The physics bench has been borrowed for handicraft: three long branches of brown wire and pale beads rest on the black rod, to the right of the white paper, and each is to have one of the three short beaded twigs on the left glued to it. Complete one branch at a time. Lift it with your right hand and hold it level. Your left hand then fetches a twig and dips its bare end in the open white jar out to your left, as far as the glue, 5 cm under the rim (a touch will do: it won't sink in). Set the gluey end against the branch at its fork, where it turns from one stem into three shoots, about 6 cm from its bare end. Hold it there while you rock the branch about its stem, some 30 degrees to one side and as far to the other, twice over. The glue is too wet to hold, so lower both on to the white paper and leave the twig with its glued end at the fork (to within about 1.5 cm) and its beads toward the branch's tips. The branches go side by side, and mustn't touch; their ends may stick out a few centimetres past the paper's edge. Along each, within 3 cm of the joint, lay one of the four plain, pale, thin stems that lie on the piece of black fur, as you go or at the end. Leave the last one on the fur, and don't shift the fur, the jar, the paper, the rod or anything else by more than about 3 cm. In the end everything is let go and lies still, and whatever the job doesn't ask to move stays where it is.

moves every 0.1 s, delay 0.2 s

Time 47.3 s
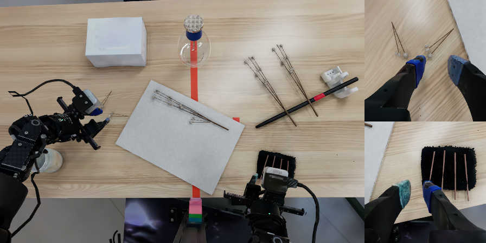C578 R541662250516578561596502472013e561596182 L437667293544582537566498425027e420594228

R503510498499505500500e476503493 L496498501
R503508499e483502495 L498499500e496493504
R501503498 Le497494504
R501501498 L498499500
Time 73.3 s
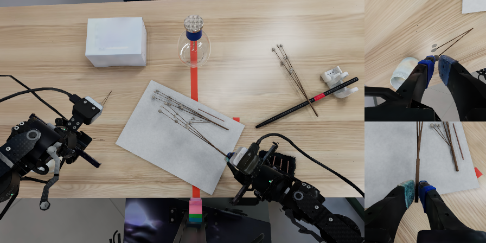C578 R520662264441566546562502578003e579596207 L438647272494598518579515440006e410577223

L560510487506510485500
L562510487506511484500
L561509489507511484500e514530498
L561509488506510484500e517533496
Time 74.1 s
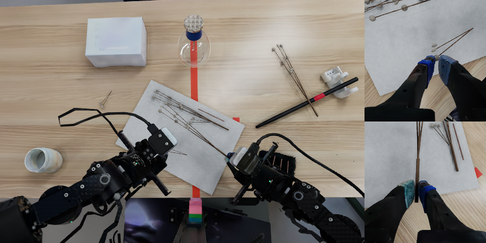C578 R520662264441566546562502578003e579596207 L483654267539586533564501423006e419594224

L519509512502502498500
L515506510502502498500e514512501
L506503507e508508498
L500501504
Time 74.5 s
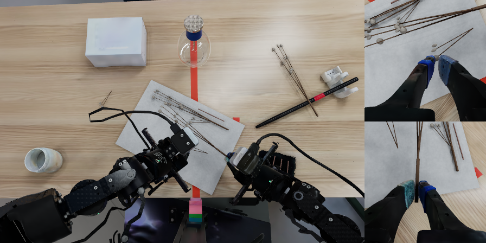C578 R520662264441566546562502578003e579596207 L496660270547582533559499419006e426601226

L497500502
L497500503
L497500503
L497500502
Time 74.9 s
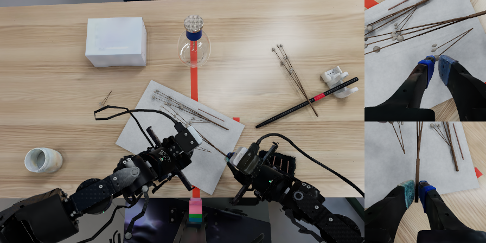C578 R520662264441566546562502578003e579596207 L496660270548581533559498419006e427603226

L498500501
hold
hold
hold
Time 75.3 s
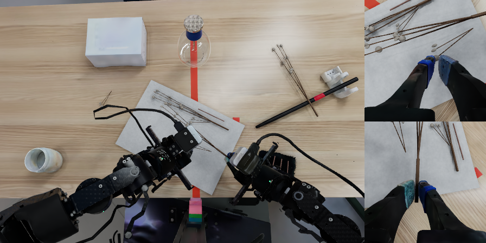C578 R520662264441566546562502578003e579596207 L496660271547582533559499420006e427603226

L502502502500497500500
L505504503500494500500
L505504501500496500500
L506503499499498499500
L505503501499497500500
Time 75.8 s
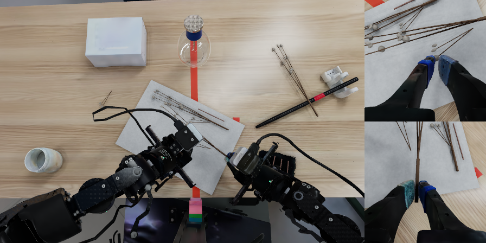C578 R520662264441566546562502578003e579596207 L496660272545582536563500422006e428604226

L506502501
L506501501
L503501501
hold
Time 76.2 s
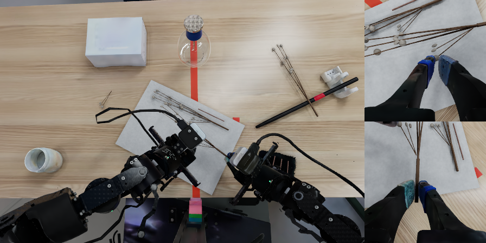C578 R520662265441566546562502578003e579596207 L498661272544582536565499424006e430605226

R500500501507500495497
R500500501513500489497
R497499498514500488497
R496499497514499489497
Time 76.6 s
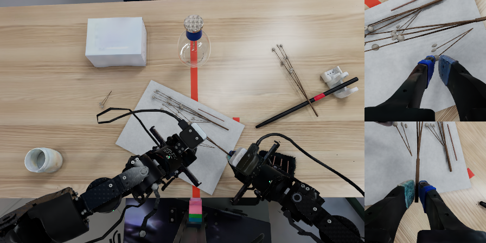C578 R521662266447566553562487578003e579596206 L498662272544582536565499424006e431605226

R498500498514500489497
R499501498514501488497
R498501498513501489497
R499502497512500489497
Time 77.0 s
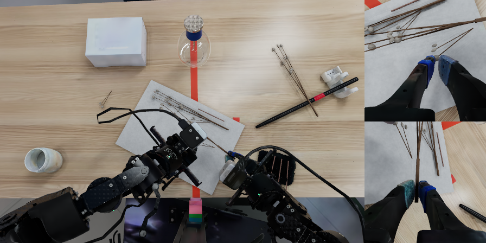C578 R520661267457560568556459572003e577598203 L498662272544582536565499424006e431605226

R500502497501500499497
R499503496489501508497
R499501499486500511497
R499499500486499512497
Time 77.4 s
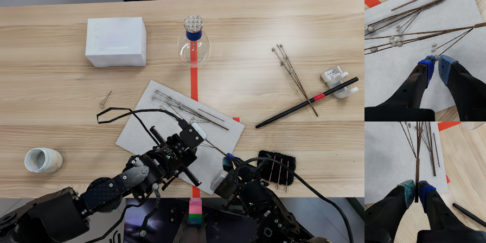C578 R520662265460560569556457571003e575599202 L498662272544582536565499424006e431605226

R500499501486499513497
R500499501486499513497
R500499501486499512497
R499499501486499512497
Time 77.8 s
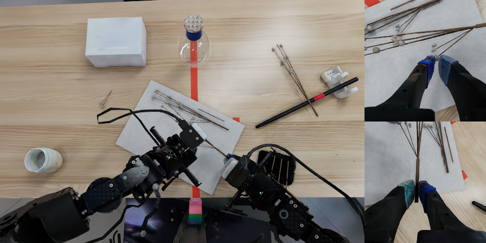C578 R520662265448566555562485577003e578597205 L498662272544582536565499424006e431605226

R499499500485499513497
R500499500485499513497
R499499500485499513497e498504506
R499499499485499513497e497505507
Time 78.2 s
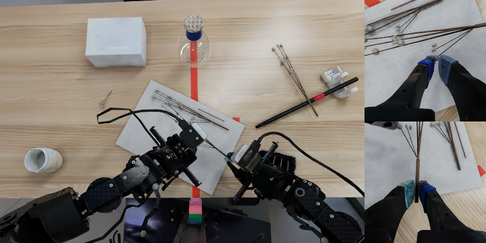C578 R520663265436566540562514577003e579597208 L498662272544582536565499424006e431605226

R499500499485499513498
R498500499485499513498
R498500500486499512498
R498500499487499512498
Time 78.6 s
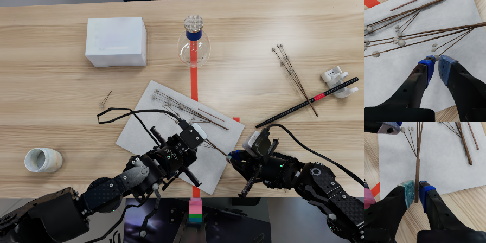C578 R520662264425561525557542571003e579598212 L498662272544582536565498424006e431605226

R498500499498500502498e505496509
R498501499509500492498e509491502
R499499498514498488498
R499498500515499489498
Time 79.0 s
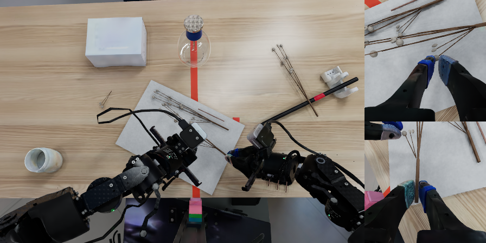C578 R519663264423560522556546569003e579598215 L498662272544582536565499424006e431605226

R499499498515499489498
R499499499515500488498
R499498498515500488498
R499498498514500488497
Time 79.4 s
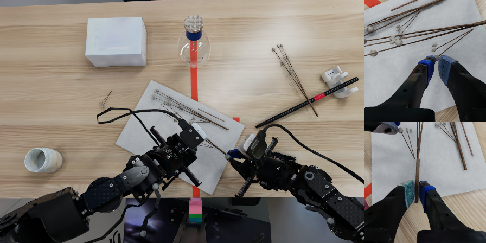C578 R520662266434565537561518577003e581596212 L498662272544582536565499424006e431605226

R499499498514500488497
R499499498515500488497
R498500497514500489497
R497500498514500489497
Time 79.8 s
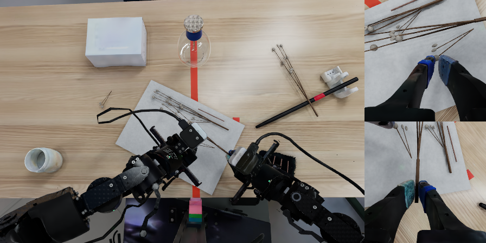C578 R521662266447566553561487578003e580595209 L498662272544582536565499424006e431605226

R498500499514500488497
R498500497514500488497
R498500497513500489497
R499502497512501490497
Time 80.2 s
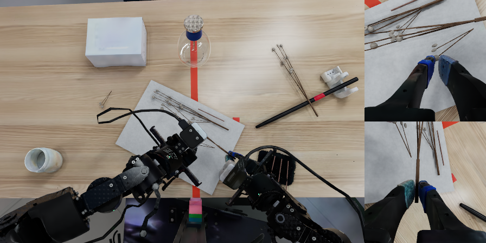C578 R520661267457560568556459572003e578597206 L498662272544582536565499424006e431605226

R499502498501501499497
R499504496489501508497
R500500499486500511497
R500499500485499512497
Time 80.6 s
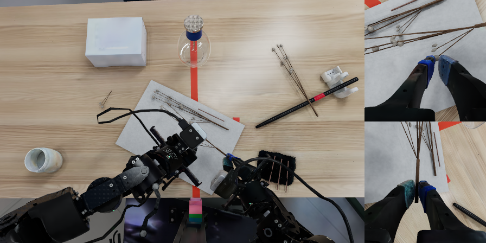C578 R520662265461559570555454569003e576598205 L498662272544582536565499424006e431605226

R500499501486499512497
R500499500486499512497e504497502
R500499501486499513497e502498503
R499499500486499513497
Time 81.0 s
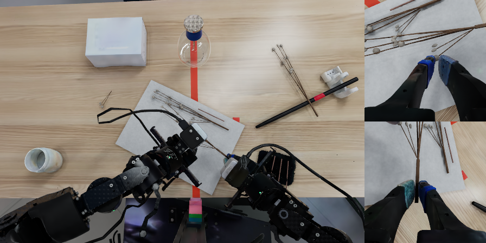C578 R520662265448566554562484577003e579596207 L498662272544582536565499424006e431605226

R500500499485499512497
R500500499485499512497
R500500499485499513497
R500501499485499513497
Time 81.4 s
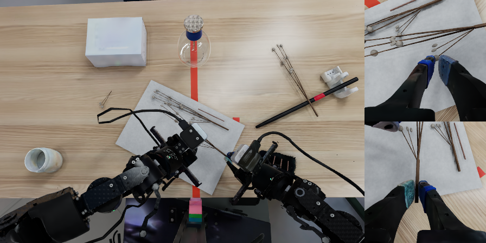C578 R519662265436566540562514577003e580596210 L498662272544582536565499424006e431605226

R500501498485499512497
R500500499484499512498
R499500499485499512498
R498501499487499512498
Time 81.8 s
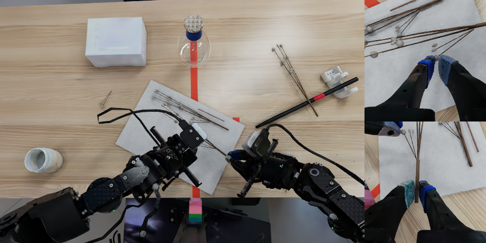C578 R520662264424561525557542571003e580597213 L498662272544582536565498424006e431605226

R499502498498499502498
R500503499509499491498e507492501
R500501499513500488498e509489497
R500499498514499488498
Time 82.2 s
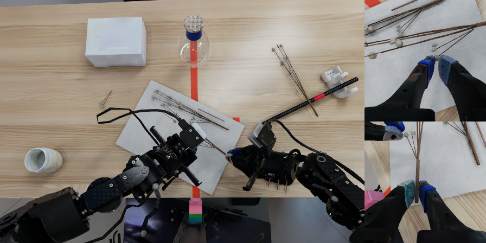C578 R519662265422559523555546569003e579597215 L498662272544582536565499424006e431605226

R498498499515500489498
R499498499515500488498
R500498499515500488498
R499498499515499488497
